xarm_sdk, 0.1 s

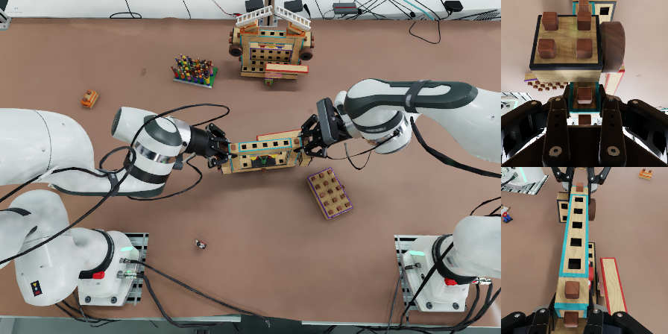R 323 -78 178, -6 72 -69, 99 12 4, 32. L 300 123 183, 8 -72 -69, 99 12 0, 32. Camera -49 58 1044, 33 1 -95, 1 -100 -1
right.set_servo_cartesian([322.8, -77.9, 178.2, 176.4, -45.9, 99.5])
right.set_gripper_position(311)
left.set_servo_cartesian([299.9, 123.2, 183.5, -180.0, 46.1, 96.6])
left.set_gripper_position(310)

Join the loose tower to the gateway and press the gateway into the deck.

right.set_servo_cartesian([318.7, -77.5, 178.9, 177.0, -44.9, 98.6])
right.set_gripper_position(3)
left.set_servo_cartesian([297.5, 123.1, 187.3, -179.9, 45.7, 97.7])
left.set_gripper_position(0)
